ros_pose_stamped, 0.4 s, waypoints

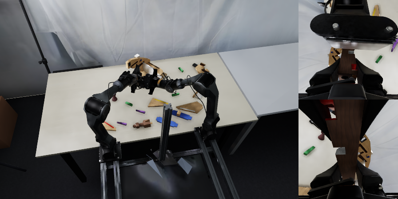R 377 16 170, 72 59 -38, 63 -31 71, 36. L 338 63 226, 64 -31 -71, -63 32 -71, 36. Camera -560 166 1146, 62 -12 -78, -18 -98 0
right_pose: {position: {x: 0.3772, y: 0.0160, z: 0.1697}, orientation: {x: 0.590, y: 0.584, z: 0.555, w: 0.053}}
right_gripper: {position: 0.0358}
left_pose: {position: {x: 0.3376, y: 0.0626, z: 0.2258}, orientation: {x: -0.485, y: 0.786, z: -0.324, w: 0.204}}
left_gripper: {position: 0.0360}

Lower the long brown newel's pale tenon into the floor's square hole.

right_pose: {position: {x: 0.3761, y: 0.0164, z: 0.1692}, orientation: {x: 0.587, y: 0.588, z: 0.555, w: 0.050}}
right_gripper: {position: 0.0230}
left_pose: {position: {x: 0.3370, y: 0.0618, z: 0.2262}, orientation: {x: -0.486, y: 0.786, z: -0.322, w: 0.206}}
left_gripper: {position: 0.0489}
